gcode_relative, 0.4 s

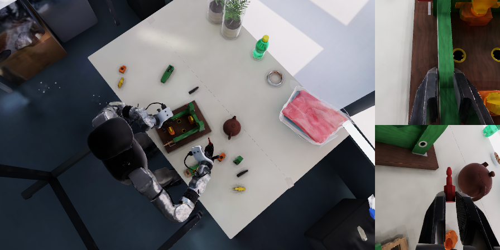R 317 -173 70, 72 52 -46, 67 -36 64, 12. L 259 54 35, 71 -13 -70, -18 -98 0, 14. Camera 107 -282 1257, 15 21 -97, 79 -61 -1

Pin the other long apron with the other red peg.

T1 G91 G1 X8.2 Y29.8 Z-23.5 A-3.8 B-1.5 C8.6 S0.0
T2 G91 G1 X0.0 Y0.0 Z0.0 A0.0 B0.0 C0.0 S0.0
